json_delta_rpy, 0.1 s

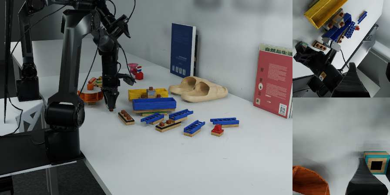R 244 -19 29, 0 -1 -100, -10 -99 1, 31. L 346 85 258, 20 -79 -58, 57 -39 72, 49. Camera -200 -1169 451, 44 84 -30, 89 -46 1

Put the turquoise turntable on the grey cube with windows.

{"right": {"position": {"x": 1.5, "y": -6.2, "z": 11.8}, "rotation": {"roll": 1.6, "pitch": -1.0, "yaw": 0.3}, "grip": 0.00}, "left": {"position": {"x": -5.3, "y": -7.0, "z": -9.8}, "rotation": {"roll": -0.1, "pitch": 0.8, "yaw": -1.2}}}
